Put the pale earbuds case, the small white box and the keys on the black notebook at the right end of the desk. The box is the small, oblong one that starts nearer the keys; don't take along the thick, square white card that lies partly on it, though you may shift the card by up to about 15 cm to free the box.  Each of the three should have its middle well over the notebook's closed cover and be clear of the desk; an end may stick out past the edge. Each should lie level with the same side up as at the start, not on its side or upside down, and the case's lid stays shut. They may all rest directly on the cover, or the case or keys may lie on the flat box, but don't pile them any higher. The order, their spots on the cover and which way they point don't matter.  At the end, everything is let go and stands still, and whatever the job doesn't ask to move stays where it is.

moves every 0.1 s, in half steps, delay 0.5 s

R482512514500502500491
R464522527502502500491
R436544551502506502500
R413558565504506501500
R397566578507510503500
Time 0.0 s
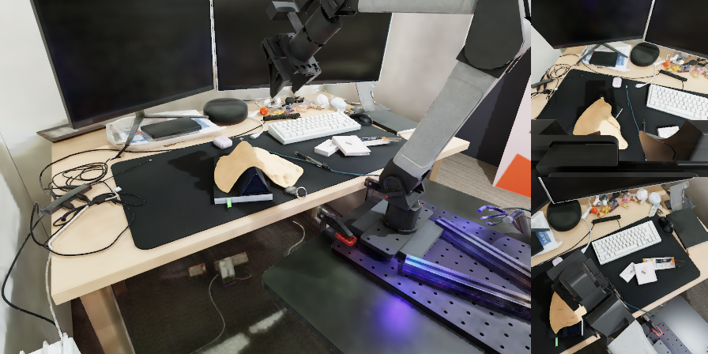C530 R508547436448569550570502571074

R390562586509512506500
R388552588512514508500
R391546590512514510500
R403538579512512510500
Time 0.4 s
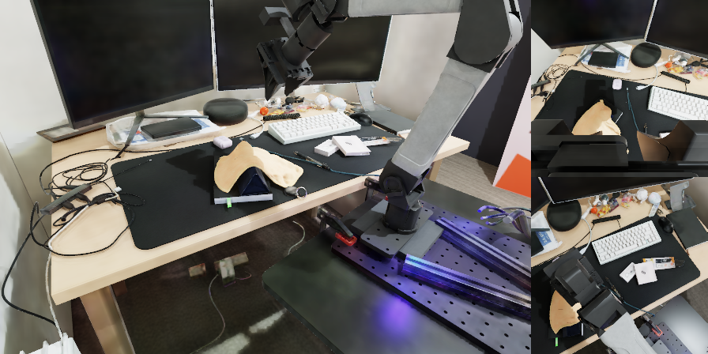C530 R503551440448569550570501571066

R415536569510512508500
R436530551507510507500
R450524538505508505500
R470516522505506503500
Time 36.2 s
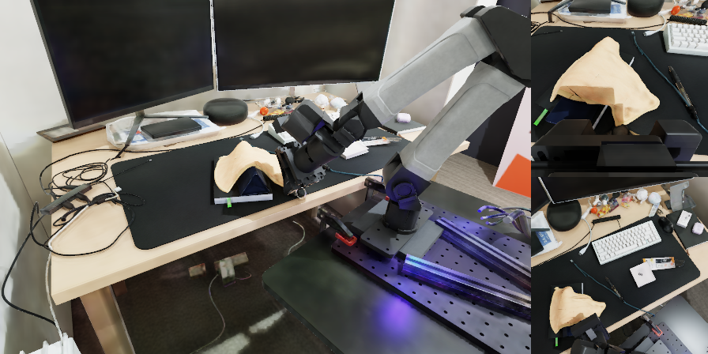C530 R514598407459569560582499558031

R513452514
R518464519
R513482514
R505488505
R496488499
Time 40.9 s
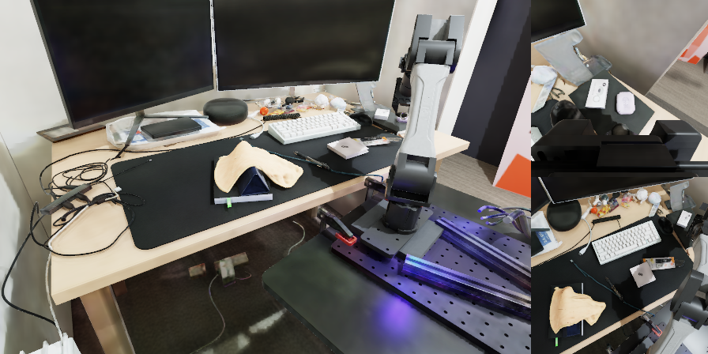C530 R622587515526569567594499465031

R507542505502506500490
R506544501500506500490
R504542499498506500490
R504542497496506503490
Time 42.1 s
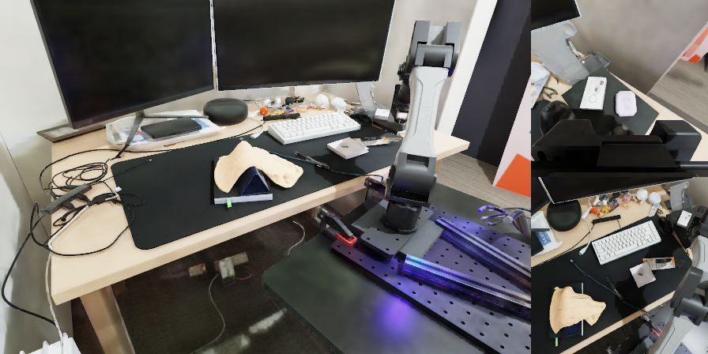C530 R623592517527568568593499464039

hold
hold
R498474498
R498448498
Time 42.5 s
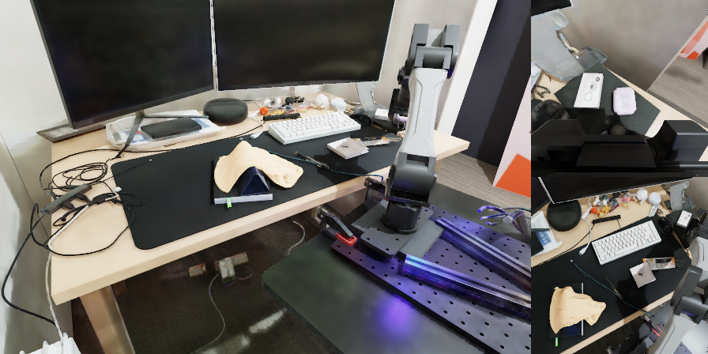C530 R623596517528569566592499462047

R498418500
R498390502
R488392480
R476410450
R466432425
R464442425
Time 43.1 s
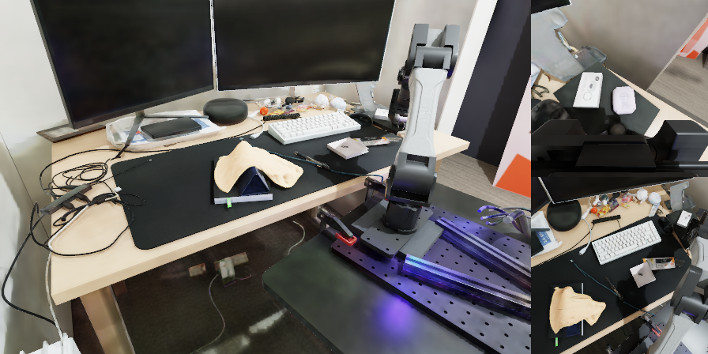C530 R623595516528570565592499462047

R474446446
R480446461508498499500
R489448484510500498500
R493450497512498498500
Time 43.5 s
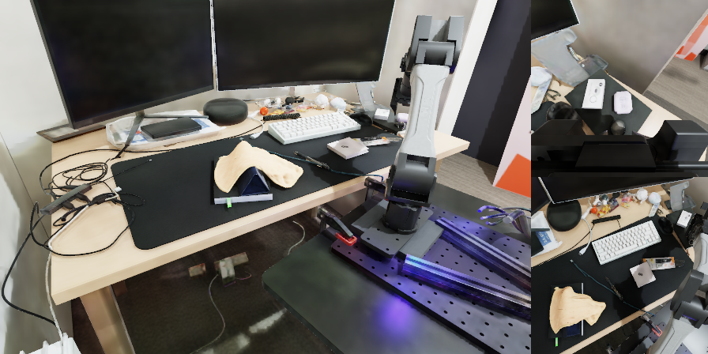C530 R622585513528570566592499462047

R495452507511498496500
R495456505509498496500
R495456505509498496500
R496456503509498496500
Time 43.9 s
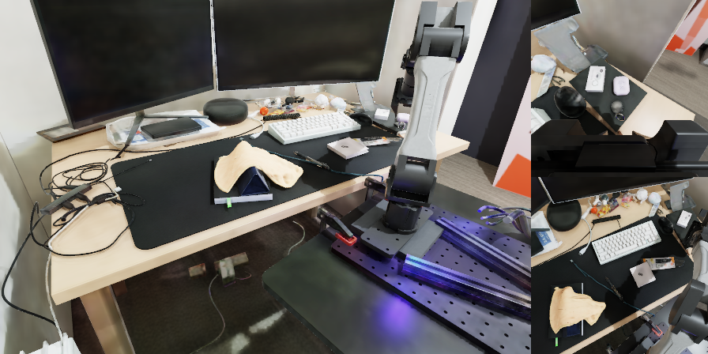C530 R618584503527573563592499461047

R496458503508498499500
R497470505506498499500
R497488505
R498502502
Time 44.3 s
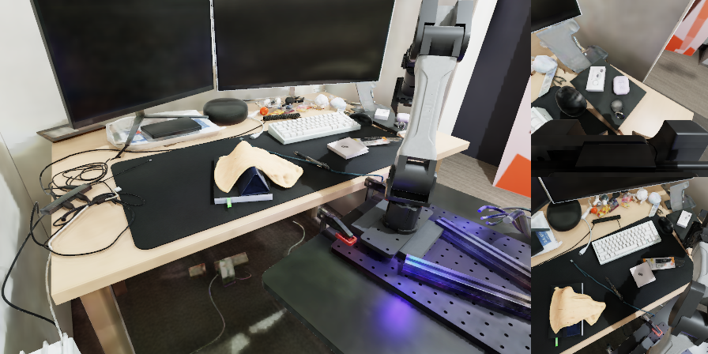C530 R618583502528572564592499461047

R498502502
R498504502
hold
hold
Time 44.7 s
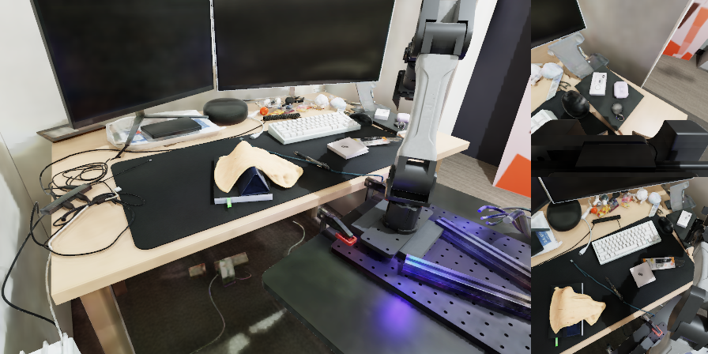C530 R618577503529569566592499461047

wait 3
R500504500
R500506500
R500508498
R500510498
R499510496
R499510496
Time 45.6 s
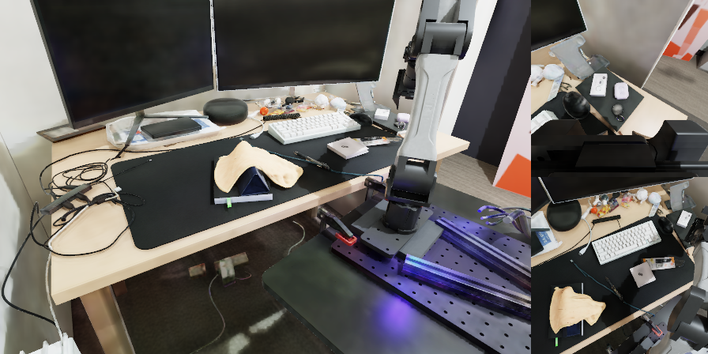C530 R618576503529569567592499461047

R499510496
R500508498
R500506498
hold
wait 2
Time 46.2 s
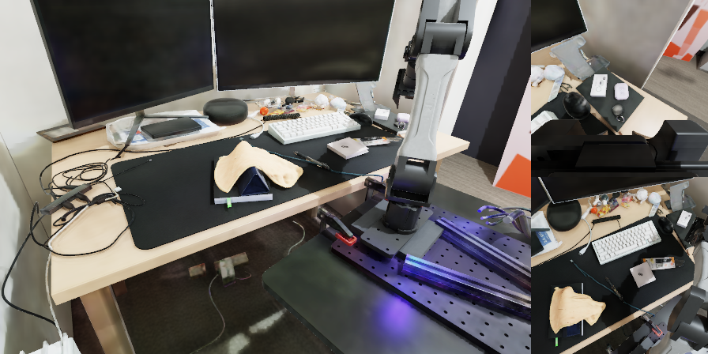C530 R618576503529568567592499461046

hold
hold
hold
hold
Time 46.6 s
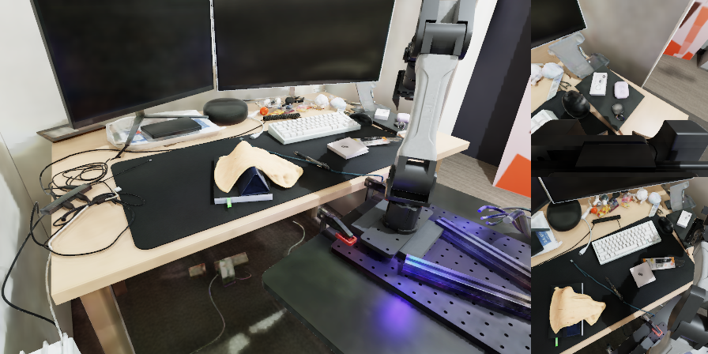C530 R618577503528569566592499461046

done
